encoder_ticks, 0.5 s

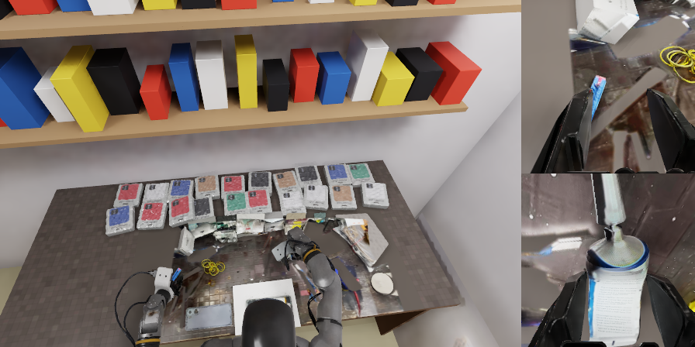R joints -91 -27 95 51 12 -1 73, 375 -103 38, 8 -11 -99, 89 46 2, 44. L joints 29 67 37 -12 -62 38 -18, 258 342 71, 81 -7 -58, -8 -100 1, 38. Camera -84 19 1079, 64 2 -77, 3 -100 0
1010,1740,3127,2632,2184,2036,2880,44,2375,2808,2470,1908,1341,2480,1838,38

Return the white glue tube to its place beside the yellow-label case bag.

1051,1780,3130,2740,2170,1965,2862,30,2375,2808,2470,1908,1341,2480,1838,38
